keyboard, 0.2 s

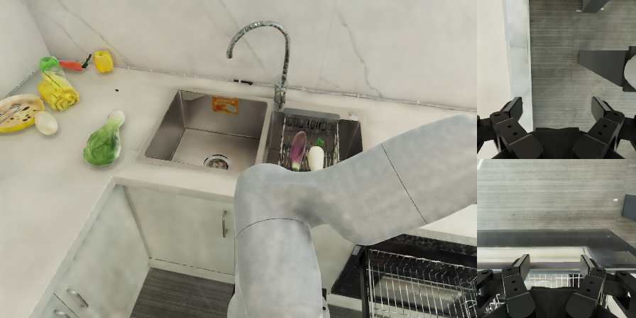R 562 905 112, 2 99 17, -98 -2 21, 63. L -370 464 -181, 2 100 1, 98 -1 -18, 85. Camera 1006, 1 73 68, 100 -1 0

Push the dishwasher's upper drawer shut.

R> d1 f27 w2 x41
